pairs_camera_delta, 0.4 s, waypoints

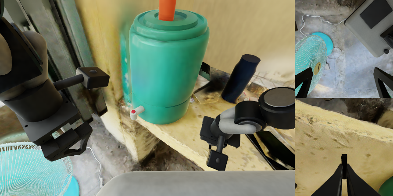R 213 146 484, 5 60 79, -92 -28 27, 6. L -155 70 285, 1 65 76, 72 52 -46, 89. Base. Camera 500, 0 -71 -71

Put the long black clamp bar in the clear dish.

R: position x=+132 y=-63 z=+62 rotation rx=-0.9 ry=+0.6 rz=+0.0 grip=-6 | base forward=+0 left=+0 turn_left=+0.0
